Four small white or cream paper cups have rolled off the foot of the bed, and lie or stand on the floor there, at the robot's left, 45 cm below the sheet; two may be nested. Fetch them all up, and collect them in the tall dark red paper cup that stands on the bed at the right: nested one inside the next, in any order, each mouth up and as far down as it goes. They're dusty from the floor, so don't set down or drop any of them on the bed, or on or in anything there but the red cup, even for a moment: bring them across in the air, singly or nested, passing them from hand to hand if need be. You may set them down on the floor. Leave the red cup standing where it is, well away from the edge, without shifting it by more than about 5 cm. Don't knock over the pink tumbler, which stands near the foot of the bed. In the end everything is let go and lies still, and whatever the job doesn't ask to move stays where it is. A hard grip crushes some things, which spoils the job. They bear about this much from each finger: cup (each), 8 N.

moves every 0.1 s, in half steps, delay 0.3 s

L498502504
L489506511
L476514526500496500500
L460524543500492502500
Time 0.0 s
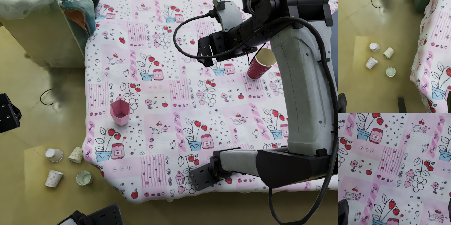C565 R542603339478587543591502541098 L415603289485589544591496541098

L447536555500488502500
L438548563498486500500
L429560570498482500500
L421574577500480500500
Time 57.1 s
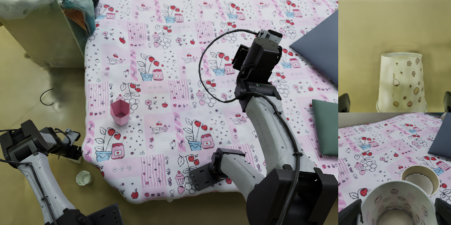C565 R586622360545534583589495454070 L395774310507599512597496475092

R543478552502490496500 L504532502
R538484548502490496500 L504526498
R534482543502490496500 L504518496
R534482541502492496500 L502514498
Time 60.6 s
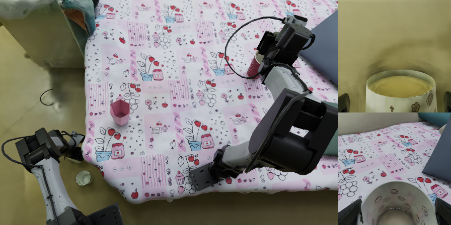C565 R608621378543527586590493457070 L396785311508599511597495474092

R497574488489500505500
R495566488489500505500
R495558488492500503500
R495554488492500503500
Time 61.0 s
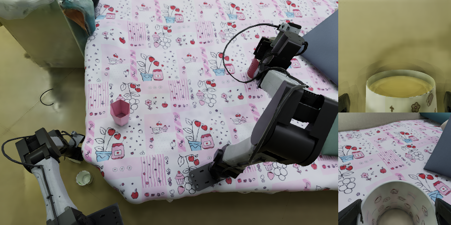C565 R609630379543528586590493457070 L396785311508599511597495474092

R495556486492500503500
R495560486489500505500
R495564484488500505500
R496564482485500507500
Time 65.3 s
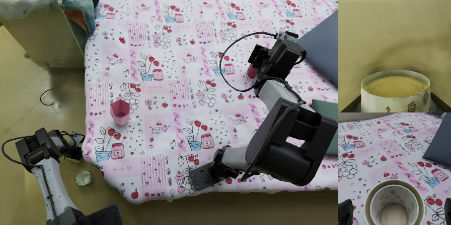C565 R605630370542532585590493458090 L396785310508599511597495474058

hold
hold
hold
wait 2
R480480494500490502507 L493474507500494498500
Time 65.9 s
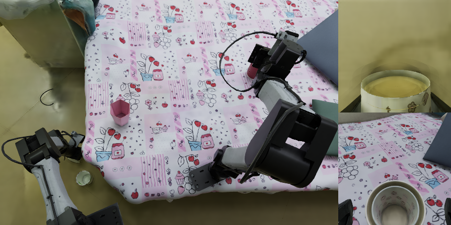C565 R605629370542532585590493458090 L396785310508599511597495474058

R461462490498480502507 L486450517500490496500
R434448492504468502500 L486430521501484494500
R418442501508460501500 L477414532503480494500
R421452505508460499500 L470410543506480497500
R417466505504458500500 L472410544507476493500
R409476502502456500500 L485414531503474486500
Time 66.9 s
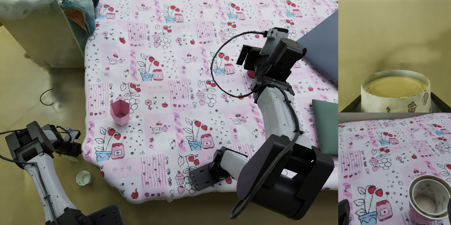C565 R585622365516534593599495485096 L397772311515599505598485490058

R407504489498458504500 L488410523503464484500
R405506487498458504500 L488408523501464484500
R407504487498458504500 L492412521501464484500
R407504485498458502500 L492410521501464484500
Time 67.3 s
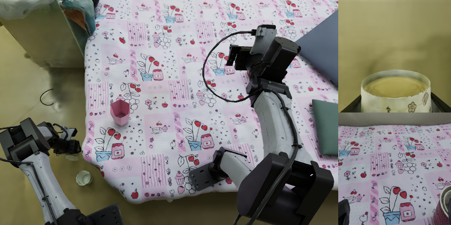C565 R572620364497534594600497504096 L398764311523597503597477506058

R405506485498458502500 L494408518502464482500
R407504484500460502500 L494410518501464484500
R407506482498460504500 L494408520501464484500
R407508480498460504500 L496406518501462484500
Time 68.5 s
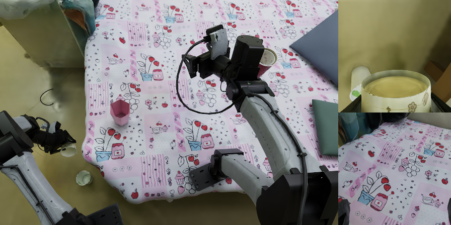C565 R530621355444535575581502559096 L401736310546589506574458553058

R409484484504460504500 L499406514500462482500
R411478486505460507500 L499408514499464484500
R411478486505460507500 L497406514500464482500
R409480484505460507500 L499406512500464482500
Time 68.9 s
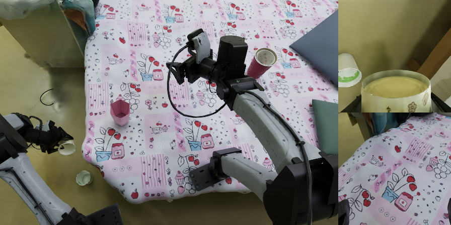C565 R516624351431538561568505573096 L403726310552585510560455566058

R409480482505460507500 L497408512500464482500
R409482482505460507500 L499406512500464482500
R407482482503460508500 L499406510498464482500
R409484480503460508500 L501408510498464482500
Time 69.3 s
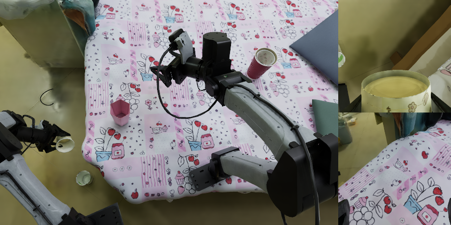C565 R502624347420536547553507585096 L403717310558580514545454577058

R410484478503460508500 L499410510498464482500
R410486478503460508500 L501408508498464480500
R412486478503460508500 L501410508498464480500
R410488476503460508500 L501406510498462480500
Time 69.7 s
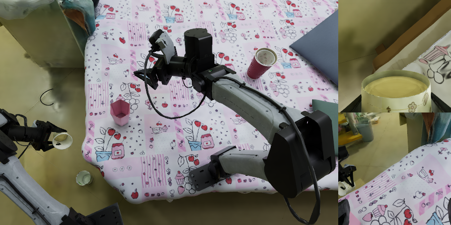C565 R489625344412535531536509593096 L404707310562576519528455585058

R408488476503458508500 L501404510498462480500
R416488476503460508500 L501408510498464480500
R418490476503460508500 L503404510496462480500
R414492472503458508500 L505400509494460475500
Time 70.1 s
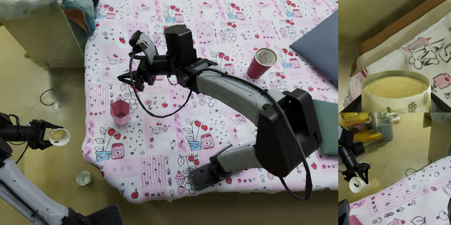C565 R475625340407533513518510598096 L405698310566571525510458590058

R430494478503464508500 L505410509496466480500
R430498474501464508500 L505404511496462478500
R424500471501460508500 L509398509494458475500
R440500478499468506500 L507414507496466480500
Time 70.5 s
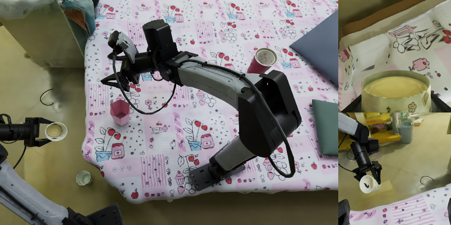C565 R462625336405531497500510600096 L406687311568566532491463593058

R440504474499468506500 L507406511496464478500
R436504474499466508500 L511400509494460473500
R423506469501462510500 L517388510491454467500
R425514465499462508500 L517378512491450467500
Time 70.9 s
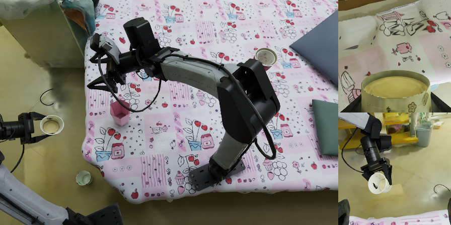C565 R453626333406530483485510598096 L407678312568561540474470592058

R433516468497468506500 L519378512489450465500
R442512473499472508500 L519388512489454465500
R458508480499480506500 L515412509493462471500
R463510483499484506500 L515426507494468473500
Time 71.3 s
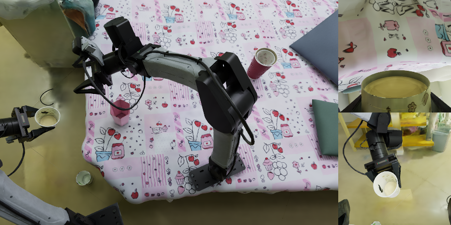C565 R441627328409528468470510595096 L410664313567556549452482586058

R467510487498488504500 L516434505496472476500
R467512487498490504500 L516436505498476480500
R474510494498492504500 L514444503499482484500
R474508496498494504500 L512448501501484486500
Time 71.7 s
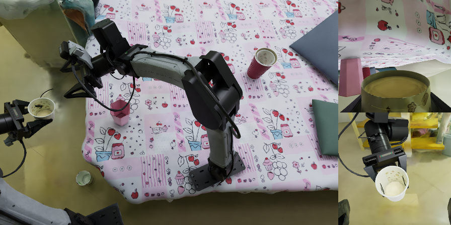C565 R435628325411526462463510593096 L412655314564551557437493577058

R474508498498494504500 L512454501501486488500
R472510495 L514454501501486488500
R474512498 L512454501503488490500
R474512500 L512460499505492492500
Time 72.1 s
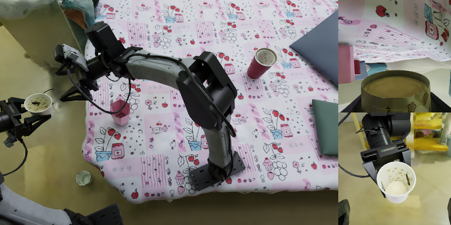C565 R433629323412526460461509592096 L412651315562550560430500572058

R474510502 L512468499507494495500
R476510502 L512474499506496497500
R480510504 L512474499508498497500
R485510507 L512472499508498499500
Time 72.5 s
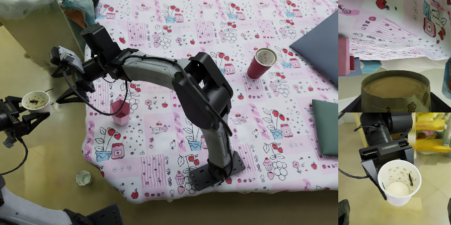C565 R430630322412525459460509591096 L412649315561549562427503569058

R487508509 L512472499508500499500
R487508509 L508476501508500499500
R487508509 L506486501
R491508505 L504494500
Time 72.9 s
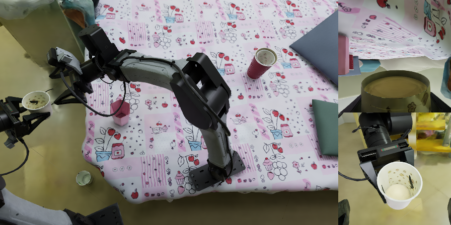C565 R429630321412525459460510591096 L413647315561548563427503568058

R496504502 L504498498
hold
R500496500
hold
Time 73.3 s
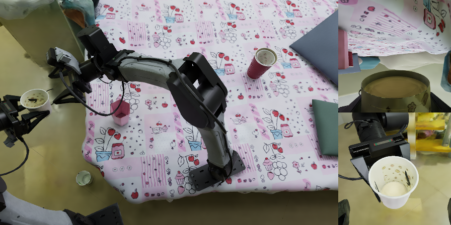C565 R428631322412525459460510591096 L413645315561546565426502568058

hold
hold
hold
hold
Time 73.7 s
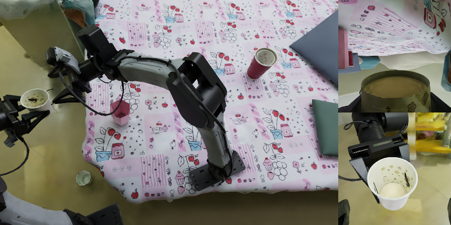C565 R428631322412525459460510591096 L414645315561546565427502568058

hold
R479504486
R462504474498500500500
R457508468494500497500
R459512470494502495500
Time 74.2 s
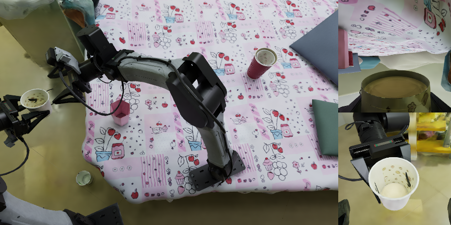C565 R427631322412524458459509591096 L414645315561546565427502568058

R465512485496506496500
R468510493500506496500
R474508496500506496500
R476508494500506496500
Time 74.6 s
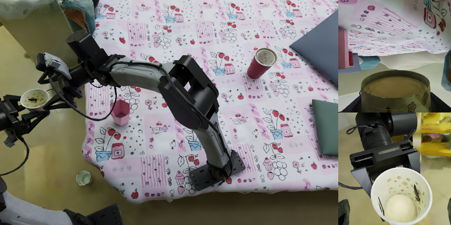C565 R421632316414523455457511589096 L414645315561546565427501568058

R484508495500506496500
R484510497500506496500
R482508496
R480510496
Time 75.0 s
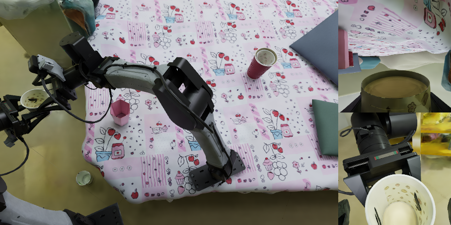C565 R417632315413523456457511590096 L414645315561546565427501568058

R482508494
R488506497
R492502501
R494502501
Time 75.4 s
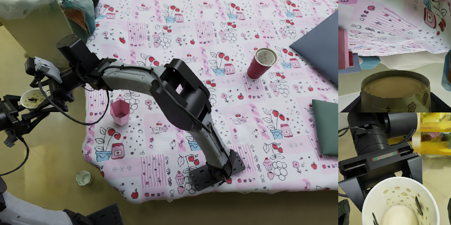C565 R415634314413524456458512590096 L414645315561546565427501568058

R494502501
R494504501
R496504502
R496502502
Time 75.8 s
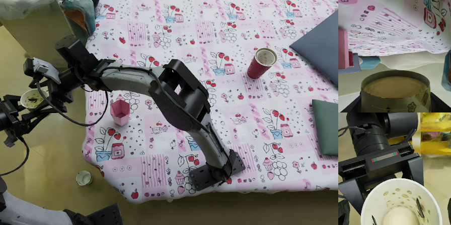C565 R415634314413524457458512590096 L414645315561546565427501568058

hold
hold
hold
hold
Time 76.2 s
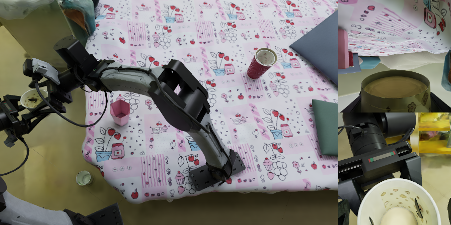C565 R414634315413525458460512591096 L414645315561546565427501568058

R502500498500498500473
R502500498500498500473
R502500498500498500487
hold
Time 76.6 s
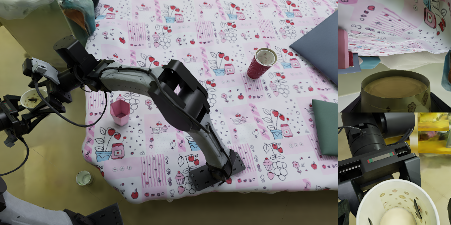C565 R414634315412525458460511591083 L414645315561546565427501568058

hold
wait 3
L500500500498500500526
L500500500498500500526
L500500500500500500512
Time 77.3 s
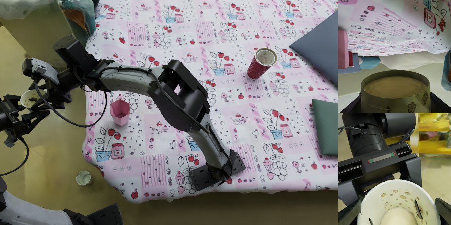C565 R414634314413525458460512591070 L414645315561546565427501568058

hold
R502484502 L482488482500500500508
R504468504 L463474465500500500508
R509444511502508502500 L446490453504498504500
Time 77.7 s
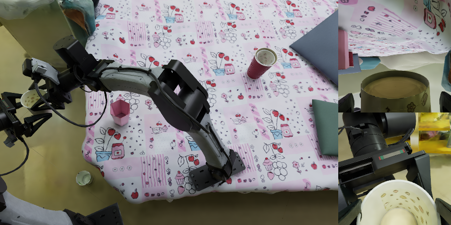C565 R414634314413525458459512591070 L414645315561546565427501568083

R516424518504516502500 L432520448509498509500
R517428516504516504500 L453538462505500507500
R528414521505524507500 L467560469504502504500
R542418524506530505500 L479576466
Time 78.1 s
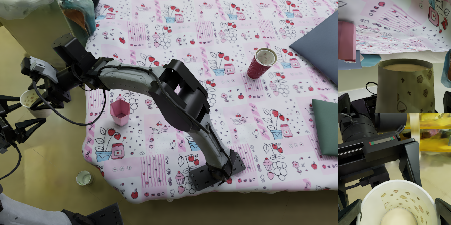C565 R415633314414527458460515591070 L410641307561545565426505567091

R555428531504536502500 L484594456498500496500
R541446530504530502500 L485578466
R549458537502532500500 L489578469496498496500
R559468539500536498500 L489582467
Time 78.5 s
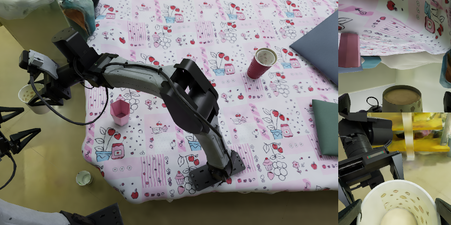C565 R419624315410527466469512594070 L407649302561545565426503567091

R572468543500540498500 L488598459495496491500
R555460537502534502500 L491578467495498491500
R557458535504534502500 L493578469495498493500
R565468536502536500500 L493582467
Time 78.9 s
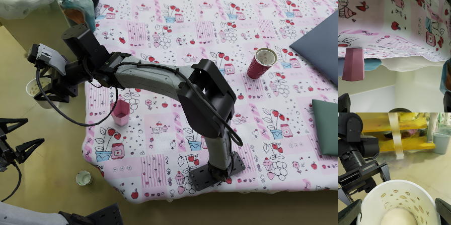C565 R426622319407530479482513597070 L406659297561545565426503567091

R579472539502540500500 L492598459495496493500
R561470536502534502500 L495578465495498491500
R563470536502534502500 L497578468495498491500
R571476537502536500500 L497584468497498494500
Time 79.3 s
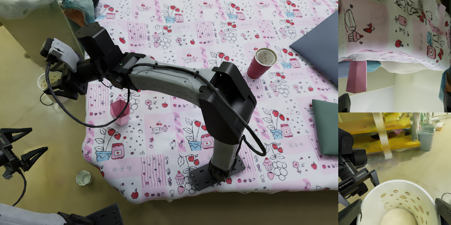C565 R434619322405531491495512599070 L405670293560545566425504566091

R583478540502542500500 L498598460495496493500
R565476534502534502500 L501576466495496491500
R567480532502534502500 L503574466495496493500
R575488535500536500500 L501582466496496496500
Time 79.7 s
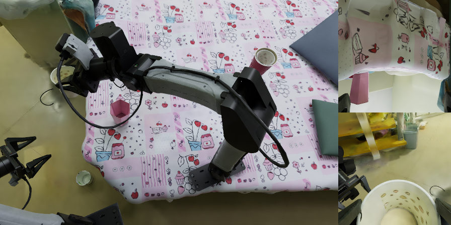C565 R442616326405532505509511599070 L404680289560545566424506565091

R589490538500542498500 L504598460495496493500
R568484530502534500500 L507578465495496491500
R572486531502534500500 L507576467495496491500
R579496533500536498500 L505582466496496496500
